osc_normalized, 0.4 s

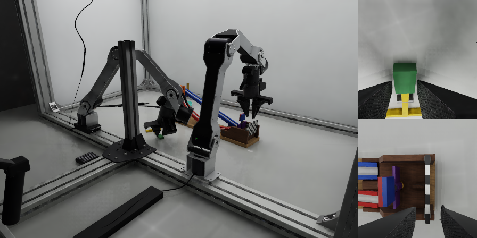R 361 -282 131, 15 -1 -99, -8 -100 0, 26. L 188 49 15, 20 46 -87, -91 41 0, 28. Camera -594 -693 500, 72 59 -36, 63 -78 0

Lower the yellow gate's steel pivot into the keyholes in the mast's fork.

[0.000, 0.000, 0.000, 0.000, 0.000, 0.000, 0.40, 0.000, -0.005, 0.077, 0.003, 0.001, 0.000, 1.00]
